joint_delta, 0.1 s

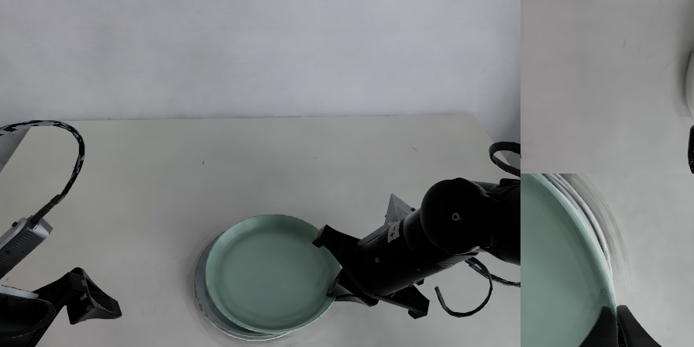R joints 29 90 -47 27 35 37, 246 -87 69, 16 41 -90, -40 -80 -44, 4. L joints 5 59 -24 -40 49 -1, 181 212 81, 25 -41 -88, 45 -75 48, 93. Camera 17 -1 509, 70 2 -71, 2 -100 -1

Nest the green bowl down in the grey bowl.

R515507475499481509496 L500500500500500500501
